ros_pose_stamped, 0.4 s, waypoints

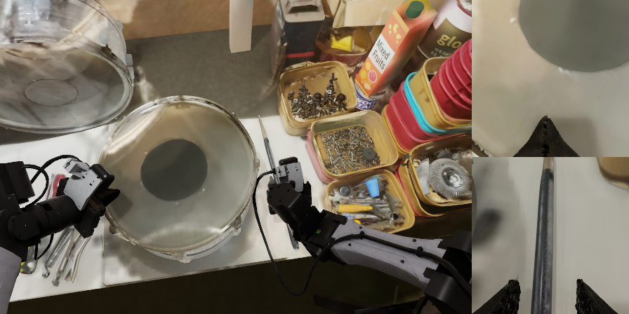R 364 -91 26, 78 4 -62, 7 -100 3, 40. L 341 279 158, 42 -55 -72, -77 -63 4, 0. Camera 149 53 750, 37 -5 -93, -14 -99 0
right_pose: {position: {x: 0.3636, y: -0.0912, z: 0.0257}, orientation: {x: -0.900, y: -0.039, z: -0.434, w: 0.004}}
right_gripper: {position: 0.0399}
left_pose: {position: {x: 0.3408, y: 0.2787, z: 0.1577}, orientation: {x: 0.842, y: -0.390, z: 0.329, w: 0.176}}
left_gripper: {position: 0.0000}

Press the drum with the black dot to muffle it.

right_pose: {position: {x: 0.3671, y: -0.0869, z: 0.0128}, orientation: {x: -0.895, y: -0.032, z: -0.444, w: 0.009}}
right_gripper: {position: 0.0391}
left_pose: {position: {x: 0.3465, y: 0.2804, z: 0.1492}, orientation: {x: 0.840, y: -0.390, z: 0.340, w: 0.166}}
